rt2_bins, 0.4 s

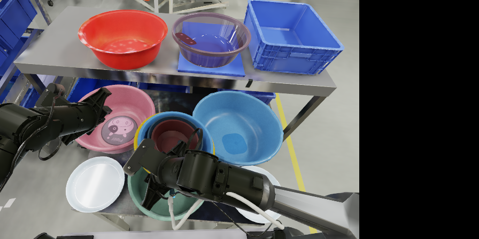R 165 45 236, 35 36 -86, -85 50 -14, 21. L 297 190 300, 67 -20 -71, -45 65 -61, 18. Camera -14 8 701, 60 -4 -80, -1 -100 4

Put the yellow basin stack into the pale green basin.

0 123 131 122 128 130 123 255 128 128 128 128 128 128 198
